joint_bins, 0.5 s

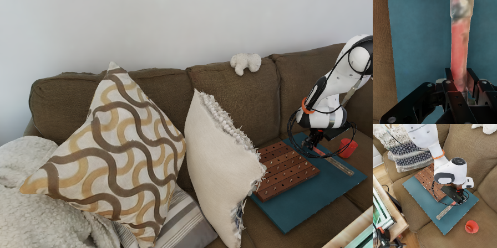R joints -5 68 -17 -102 26 168 -41, 505 -285 85, -5 -18 -98, -7 98 -18, 24. Camera 1 733 880, 70 -37 -60, -43 -90 5

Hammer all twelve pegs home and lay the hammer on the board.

127 133 129 132 129 130 128 1
